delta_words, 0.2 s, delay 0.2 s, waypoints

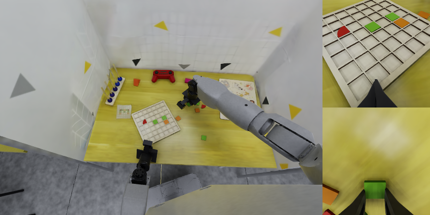R 171 874 454, 0 100 0, -65 0 76, 24. L -64 864 202, 18 51 84, 98 1 -21, 0. Base. Head -17 64. Camera 886, -1 90 44, 100 1 0

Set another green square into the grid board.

R left 15 up 19 near 4 tipaway 0 close 1 L left 1 down 2 near 3 tipnear 1 B500500500
